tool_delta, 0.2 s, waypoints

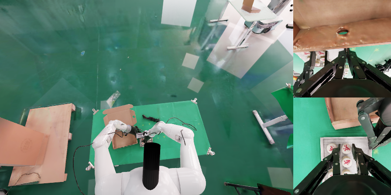R -67 1413 286, -37 93 -3, -9 0 100, 28. L -82 1417 350, 45 89 5, -9 0 100, 2. Camera 1442, -2 88 48, 100 2 0

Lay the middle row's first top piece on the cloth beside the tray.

R500500500500500500492 L500500500500500500498
